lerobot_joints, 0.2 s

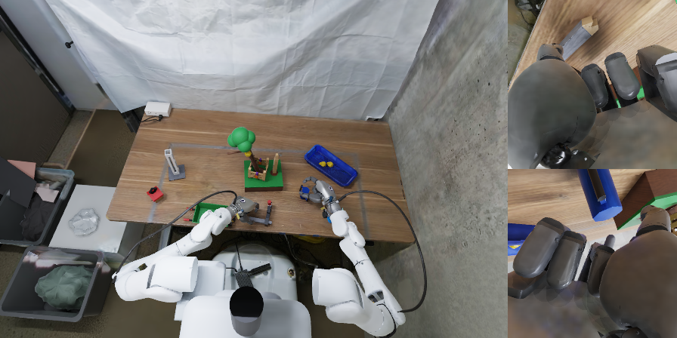R joints -76 -46 -5 -106 -12 7 -2, 511 -204 90, 29 69 -66, -95 29 -12, 50, tips -35 -137 237, -31 -197 238, -7 -141 131, 15 -145 126, 32 -145 125. L joints 61 48 40 -134 53 23 -34, 363 24 50, -4 -20 -98, 98 -18 0, 40, tips -50 137 239, -50 186 239, -17 134 146, 1 139 144, 16 149 121. Camera -128 5 1299, 51 3 -86, 8 -100 2
{"right_j1.pos": -76.0, "right_j2.pos": -46.4, "right_j3.pos": -5.2, "right_j4.pos": -105.6, "right_j5.pos": -11.9, "right_j6.pos": 7.1, "right_j7.pos": -2.3, "right_grip.pos": 52, "right_thumb_x.pos": -34.9, "right_thumb_y.pos": -136.9, "right_thumb_z.pos": 236.5, "right_index_x.pos": -31.5, "right_index_y.pos": -196.8, "right_index_z.pos": 238.0, "right_middle_x.pos": -6.9, "right_middle_y.pos": -141.1, "right_middle_z.pos": 131.3, "right_ring_x.pos": 15.2, "right_ring_y.pos": -145.0, "right_ring_z.pos": 126.2, "right_little_x.pos": 31.6, "right_little_y.pos": -144.5, "right_little_z.pos": 124.8, "left_j1.pos": 61.2, "left_j2.pos": 48.1, "left_j3.pos": 39.6, "left_j4.pos": -133.9, "left_j5.pos": 53.1, "left_j6.pos": 22.7, "left_j7.pos": -33.7, "left_grip.pos": 42, "left_thumb_x.pos": -50.4, "left_thumb_y.pos": 136.5, "left_thumb_z.pos": 238.7, "left_index_x.pos": -49.9, "left_index_y.pos": 186.3, "left_index_z.pos": 239.0, "left_middle_x.pos": -17.5, "left_middle_y.pos": 134.4, "left_middle_z.pos": 145.9, "left_ring_x.pos": 1.3, "left_ring_y.pos": 138.7, "left_ring_z.pos": 143.6, "left_little_x.pos": 16.3, "left_little_y.pos": 149.2, "left_little_z.pos": 121.1}

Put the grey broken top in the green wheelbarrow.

{"right_j1.pos": -76.0, "right_j2.pos": -46.4, "right_j3.pos": -5.2, "right_j4.pos": -105.7, "right_j5.pos": -11.9, "right_j6.pos": 7.1, "right_j7.pos": -2.3, "right_grip.pos": 56, "right_thumb_x.pos": -34.8, "right_thumb_y.pos": -137.1, "right_thumb_z.pos": 236.5, "right_index_x.pos": -31.4, "right_index_y.pos": -196.6, "right_index_z.pos": 237.9, "right_middle_x.pos": -6.8, "right_middle_y.pos": -141.0, "right_middle_z.pos": 131.4, "right_ring_x.pos": 15.2, "right_ring_y.pos": -145.0, "right_ring_z.pos": 126.2, "right_little_x.pos": 31.6, "right_little_y.pos": -144.5, "right_little_z.pos": 124.9, "left_j1.pos": 59.9, "left_j2.pos": 46.1, "left_j3.pos": 41.3, "left_j4.pos": -135.3, "left_j5.pos": 56.0, "left_j6.pos": 26.8, "left_j7.pos": -39.4, "left_grip.pos": 42, "left_thumb_x.pos": -50.5, "left_thumb_y.pos": 136.5, "left_thumb_z.pos": 238.7, "left_index_x.pos": -49.9, "left_index_y.pos": 186.3, "left_index_z.pos": 239.0, "left_middle_x.pos": -17.5, "left_middle_y.pos": 134.4, "left_middle_z.pos": 145.9, "left_ring_x.pos": 1.3, "left_ring_y.pos": 138.7, "left_ring_z.pos": 143.6, "left_little_x.pos": 16.3, "left_little_y.pos": 149.2, "left_little_z.pos": 121.1}
